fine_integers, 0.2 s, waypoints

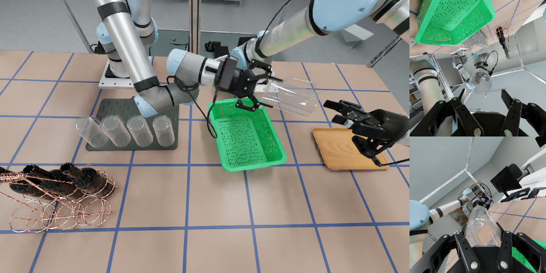R 467 254 353, 34 94 -4, 70 -28 -65, 72. L 520 395 350, -33 -94 0, 88 -31 36, 87. Camera 819 22 710, -50 6 -86, 2 100 6
46741,25402,35259,-16365,-4301,-9162,7215,52001,39458,35041,15468,7094,-11838,8712

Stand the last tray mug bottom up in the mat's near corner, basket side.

42172,17734,35287,-19106,-2919,-6763,3142,53080,42657,34937,15435,7087,-11870,8760
